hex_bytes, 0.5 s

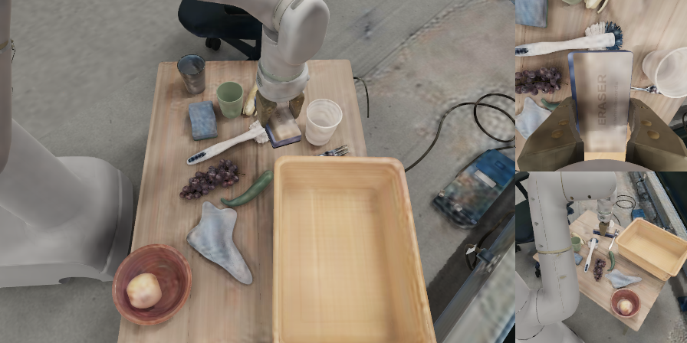R 47 610 446, 0 100 1, 95 0 33, 74. Camera 784, 1 89 46, 100 -1 0

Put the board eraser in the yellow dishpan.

5808D47FA8057FA8FFC77
